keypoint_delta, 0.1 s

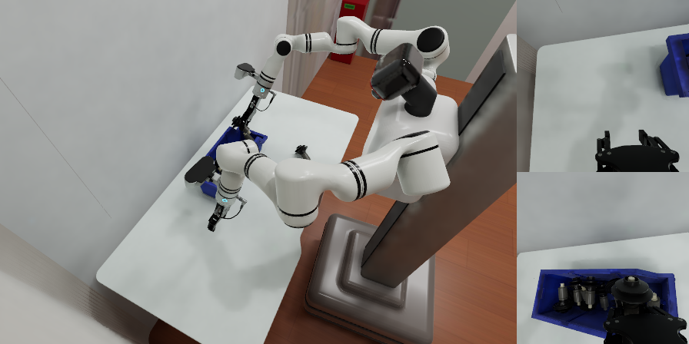R -59 803 856, -42 87 -27, 32 42 85, 29. L -127 808 444, -26 96 2, 49 12 86, 52. Camera 971, 0 79 62, 100 0 0

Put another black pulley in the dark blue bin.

R500499499508512523490488474 L500500500498500496502501504
